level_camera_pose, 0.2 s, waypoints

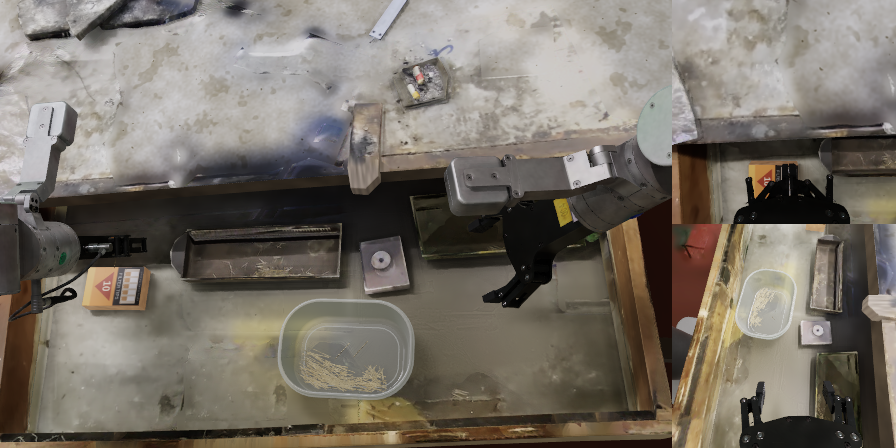R 46 707 246, -60 80 -7, -12 0 99, 70. L -396 769 310, 0 93 37, 100 0 -1, 1. Camera 845, -15 91 38, 99 16 0
R511677312440580493488500599070 L401692327500593537600500499001

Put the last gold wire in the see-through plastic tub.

L403689327501592538600500498000
